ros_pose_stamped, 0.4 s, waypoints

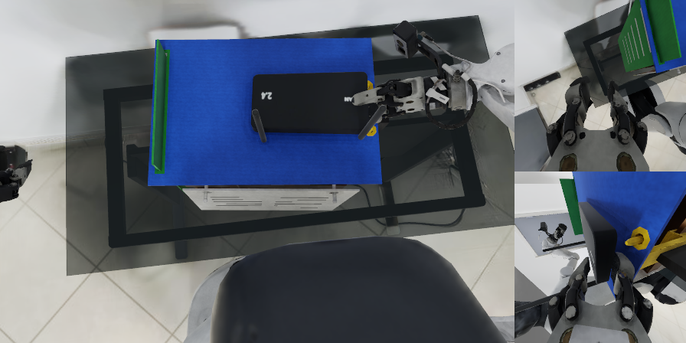R 436 -191 356, 9 91 -40, -4 -40 -92, 39. L 369 398 431, 59 -22 -78, -36 -93 -1, 29. Camera 185 28 1056, 20 -2 -98, -11 -99 0
right_pose: {position: {x: 0.4363, y: -0.1908, z: 0.3556}, orientation: {x: -0.836, y: 0.041, z: -0.028, w: 0.546}}
right_gripper: {position: 0.0393}
left_pose: {position: {x: 0.3691, y: 0.3979, z: 0.4313}, orientation: {x: 0.927, y: -0.172, z: 0.328, w: 0.058}}
left_gripper: {position: 0.0290}

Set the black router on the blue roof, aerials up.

right_pose: {position: {x: 0.4338, y: -0.2206, z: 0.3532}, orientation: {x: -0.844, y: 0.046, z: -0.027, w: 0.534}}
right_gripper: {position: 0.0401}
left_pose: {position: {x: 0.3691, y: 0.3978, z: 0.4314}, orientation: {x: 0.927, y: -0.172, z: 0.328, w: 0.058}}
left_gripper: {position: 0.0298}
